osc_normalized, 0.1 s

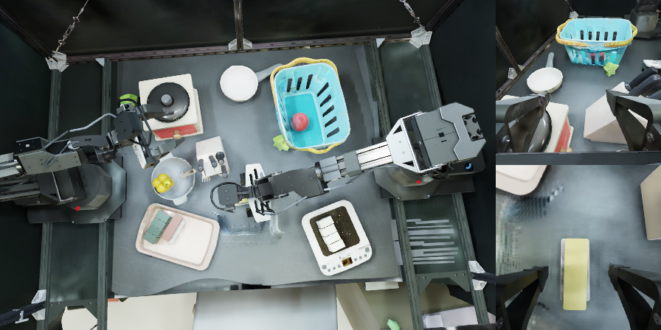R -59 15 31, -1 37 -93, 100 9 3, 65. L 107 174 200, 33 -86 -40, -94 -32 -7, 64. Camera -143 11 908, 20 -1 -98, -7 -100 -1

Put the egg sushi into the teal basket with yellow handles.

[0.001, -0.003, -0.005, -0.003, 0.001, 0.006, -0.71, 0.000, 0.000, 0.000, 0.000, 0.000, 0.000, -0.98]
